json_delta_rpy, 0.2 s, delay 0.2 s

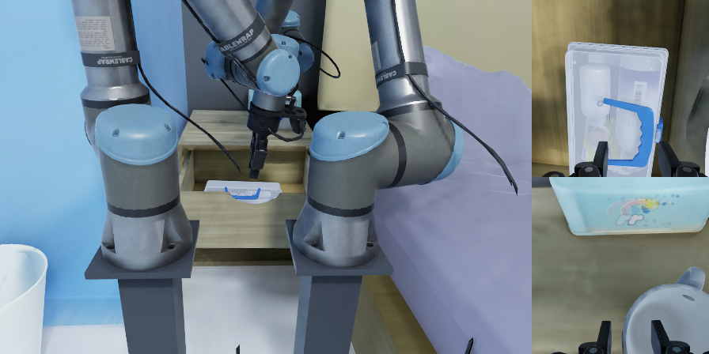R 731 -123 89, 48 0 -88, -1 -100 -1, 36. L 303 -30 15, 14 15 -98, -99 0 -14, 46. Camera -564 15 376, 91 -8 -40, -7 -100 4

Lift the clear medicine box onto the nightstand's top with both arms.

{"right": {"position": {"x": -2.9, "y": 0.3, "z": 12.6}}}
